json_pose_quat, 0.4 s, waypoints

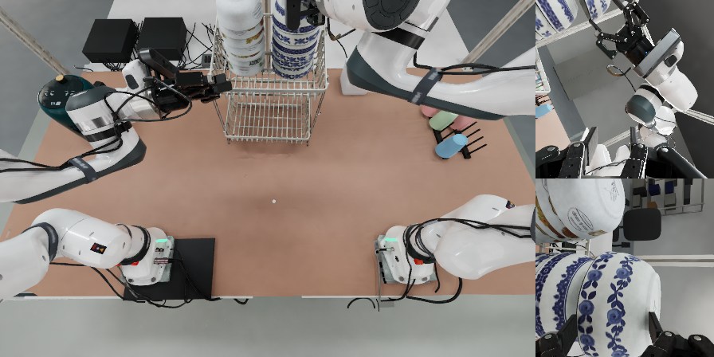R 571 -78 632, 91 18 -38, 38 7 92, 76. L 341 126 549, 8 -98 19, -41 14 90, 39. Camera -55 18 936, 36 1 -93, -1 -100 -2
{"right": {"position": [0.571, -0.078, 0.632], "rotation": [0.351, 0.530, 0.641, 0.429], "gripper": 0.076}, "left": {"position": [0.341, 0.126, 0.549], "rotation": [0.747, 0.629, -0.106, 0.188], "gripper": 0.039}}

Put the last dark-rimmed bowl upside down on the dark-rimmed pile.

{"right": {"position": [0.571, -0.080, 0.606], "rotation": [0.361, 0.524, 0.631, 0.444], "gripper": 0.037}, "left": {"gripper": 0.040}}
